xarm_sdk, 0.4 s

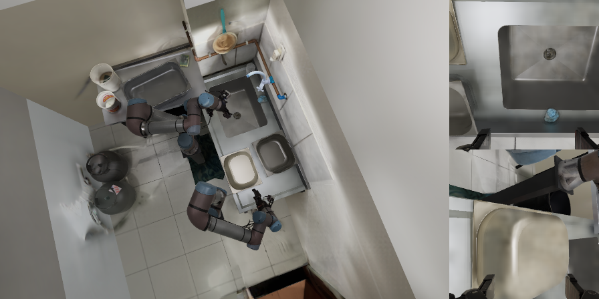R 352 -248 185, -9 72 -69, 6 70 72, 77. L 368 349 387, 48 0 -88, 0 100 0, 88. Camera 161 -149 1784, 6 17 -98, 94 -34 0
right.set_servo_cartesian([352.3, -247.6, 185.1, 134.0, -5.9, -178.8])
right.set_gripper_position(745)
left.set_servo_cartesian([367.7, 348.9, 386.9, 179.7, 28.5, 180.0])
left.set_gripper_position(850)

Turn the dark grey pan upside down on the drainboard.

right.set_servo_cartesian([464.3, -213.9, 172.7, 154.3, -15.8, -172.9])
right.set_gripper_position(738)
